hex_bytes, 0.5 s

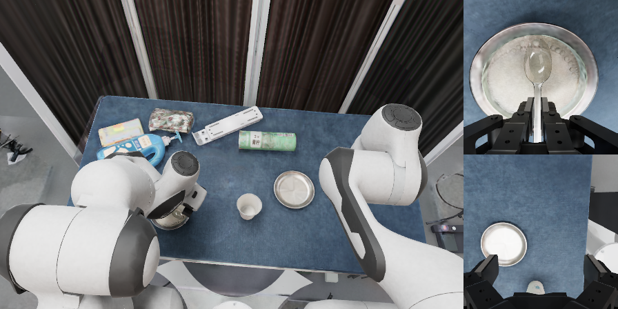R 310 867 357, -1 100 -1, -8 -1 -100, 85. L -181 1100 394, -27 96 3, -42 -9 -90, 7. Camera 1172, 2 89 46, 100 -2 0

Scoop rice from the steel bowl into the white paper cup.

8008008008008008000037BD8008178319BF829FEF
